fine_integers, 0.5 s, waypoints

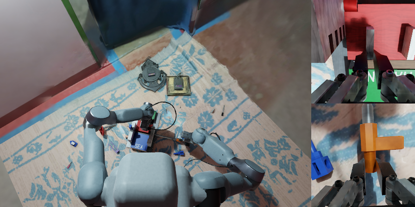R 304 -224 44, 6 23 -97, 97 -24 0, 16. L 428 38 68, -1 -1 -100, 23 97 -1, 9. Camera 48 -24 1555, 35 0 -94, 0 -100 0
30386,-22370,4379,-23500,-18392,-2800,1590,42823,3798,6794,-3618,-31105,180,889

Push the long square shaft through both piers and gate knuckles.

30784,-20570,4379,-23380,-18385,-2879,0,42792,3821,6831,-3713,-31120,338,0
